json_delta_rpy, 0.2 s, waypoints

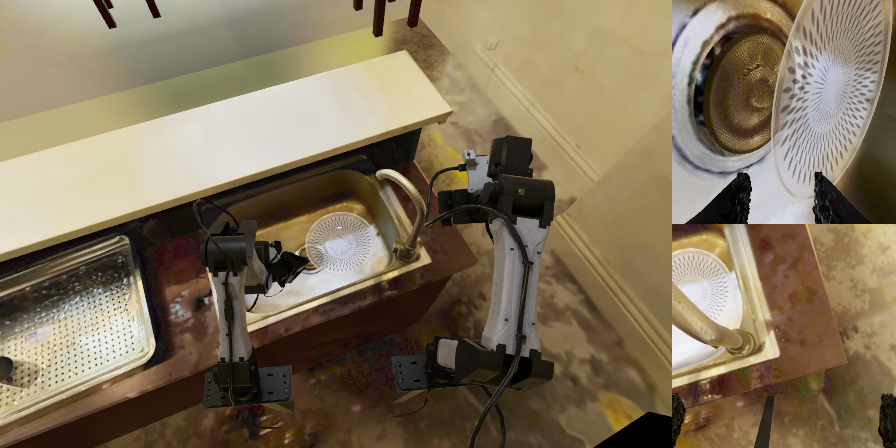R 273 -278 308, 48 -1 -88, 0 -100 1, 94. L 366 97 -126, 42 -67 -61, 33 -51 80, 33. Camera -113 10 963, 49 -2 -87, -8 -100 -2

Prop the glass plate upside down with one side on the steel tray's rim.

{"right": {"position": {"x": 0.0, "y": 0.0, "z": 0.1}}, "left": {"position": {"x": 5.1, "y": -5.4, "z": -14.8}, "rotation": {"roll": 0.4, "pitch": -0.5, "yaw": 0.0}, "grip": 0.34}}
